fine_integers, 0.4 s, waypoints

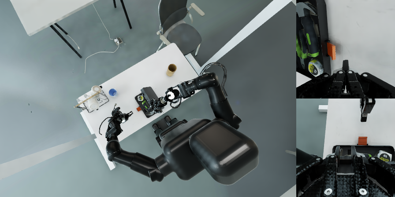R 292 74 202, -1 65 -76, 100 2 1, 24. L 362 244 75, 6 -48 -88, -2 88 -48, 0. Camera 259 119 1180, 13 -7 -99, -53 -85 -1
29249,7397,20229,-17895,-18240,-6749,2426,36169,24360,7495,-453,29910,-7659,0

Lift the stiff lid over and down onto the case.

29167,8107,19043,-17969,-18283,-6614,4200,36164,24369,7491,-476,29913,-7640,0
